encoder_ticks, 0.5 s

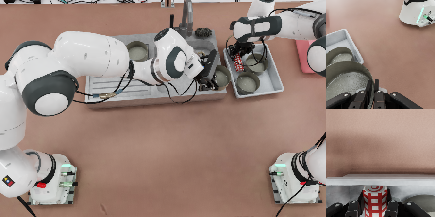R joints 17 38 -3 -105 10 136 -1, 589 -359 23, -12 4 -99, 15 -99 -6, 38. L joints -43 39 -21 -95 -48 151 97, 336 -191 174, -23 -67 -71, -93 37 -6, 9. Camera -99 33 1037, 36 1 -93, 0 -100 -1
2244,2481,2014,851,2157,3597,2040,38,1560,2494,1807,969,1498,3770,3149,9

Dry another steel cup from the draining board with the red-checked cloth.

2241,2487,2018,858,2165,3592,2032,52,1559,2494,1808,970,1499,3767,3147,0
